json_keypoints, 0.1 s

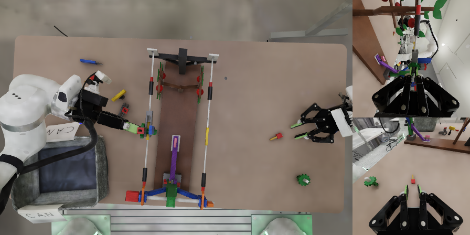R 423 -396 40, -34 78 -53, 92 40 0, 35. L 440 119 208, -35 -93 3, 0 4 100, 10. Camera 455 -8 852, 2 2 -100, -1 -100 -2
{"right": {"points": [463.6, -489.8, 103.9, 397.9, -407.4, 40.4, 447.8, -385.4, 40.6]}, "left": {"points": [482.5, 231.0, 204.0, 440.0, 119.4, 222.9, 439.9, 118.3, 193.3]}}

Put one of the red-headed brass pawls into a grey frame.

{"right": {"points": [464.1, -488.0, 102.4, 398.6, -405.5, 38.7, 448.7, -383.5, 39.2]}, "left": {"points": [482.6, 231.0, 203.9, 440.0, 119.2, 218.2, 440.0, 118.5, 198.2]}}
